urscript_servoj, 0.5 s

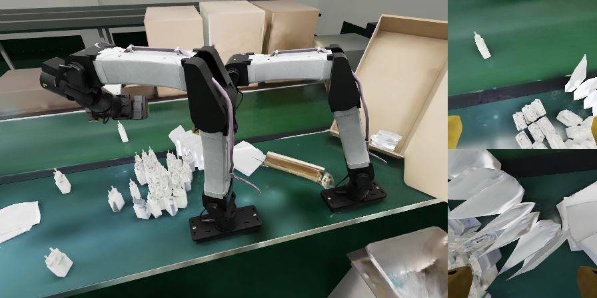R joints 63 118 109 -63 12 65, 244 193 165, 32 19 -93, -4 -98 -21, 76. L joints 60 90 88 -69 45 63, 265 442 263, 72 -14 -68, -18 -98 1, 94. Camera -361 305 613, 74 -19 -65, -24 -97 0
servoj([1.0911, 2.0541, 1.9064, -1.1022, 0.2035, 1.1390]) # right
rq_move(48) # right
servoj([1.0527, 1.5773, 1.5320, -1.1970, 0.7809, 1.0919]) # left
rq_move(0) # left

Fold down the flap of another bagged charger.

servoj([1.0870, 1.9994, 1.7977, -1.0406, 0.1797, 0.6495]) # right
rq_move(1) # right
